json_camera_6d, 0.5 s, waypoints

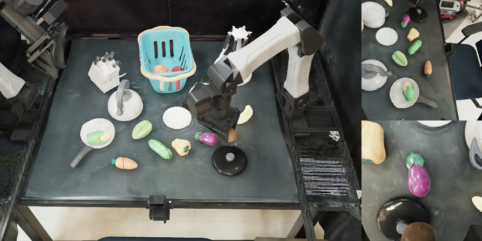R 149 44 1158, 0 55 83, 53 -71 47, 40. L -339 -139 1031, 64 64 42, -9 60 -79, 52. Camera 1036, 0 -62 -79
{"right": {"position": [0.149, 0.044, 1.158], "rotation": [-0.851, -0.437, 0.292, 0.526, -0.710, 0.469], "gripper": 0.040}, "left": {"position": [-0.339, -0.139, 1.031], "rotation": [0.764, -0.471, -0.440, -0.085, 0.603, -0.793], "gripper": 0.052}}

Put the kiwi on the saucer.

{"right": {"position": [0.001, -0.041, 1.243], "rotation": [-0.991, -0.131, 0.031, 0.124, -0.798, 0.590], "gripper": 0.033}, "left": {"position": [-0.339, -0.139, 1.031], "rotation": [0.764, -0.473, -0.440, -0.084, 0.603, -0.794], "gripper": 0.052}}
